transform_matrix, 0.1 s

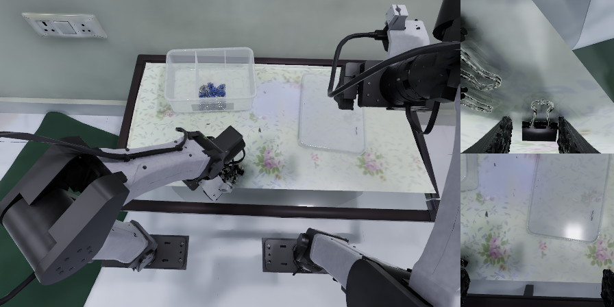R 271 -246 307, 45 2 -89, 0 -100 -2, 94. L 221 101 14, 27 33 -91, -76 65 0, 35. Camera 6 -13 662, 38 1 -93, 3 -100 0
right matrix: 0.894 0.003 0.449 0.271 -0.004 -1.000 0.016 -0.246 0.449 -0.016 -0.894 0.307; gripper: 0.094
left matrix: -0.586 -0.764 0.271 0.221 -0.690 0.646 0.326 0.101 -0.424 0.004 -0.906 0.014; gripper: 0.035

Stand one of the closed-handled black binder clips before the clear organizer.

right matrix: 0.894 0.004 0.449 0.271 -0.004 -1.000 0.016 -0.246 0.449 -0.016 -0.893 0.307
left matrix: -0.587 -0.763 0.270 0.221 -0.693 0.647 0.319 0.100 -0.418 0.000 -0.908 0.015; gripper: 0.018
